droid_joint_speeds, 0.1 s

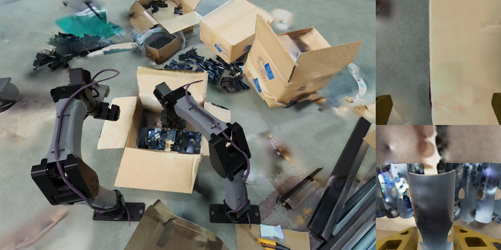R joints 38 114 100 -66 0 42, 330 30 134, 14 11 -98, -6 -99 -12, 31. L joints 13 88 86 -65 0 18, 339 310 215, 37 9 -93, -6 -99 -12, 93. Camera -90 -34 869, 51 0 -86, 2 -100 1

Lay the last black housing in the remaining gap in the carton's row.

[0.09, 0.50, 0.02, 0.24, 0.02, 0.04, 0.79, 0.00, 0.00, 0.00, 0.00, 0.00, 0.00, 0.00]
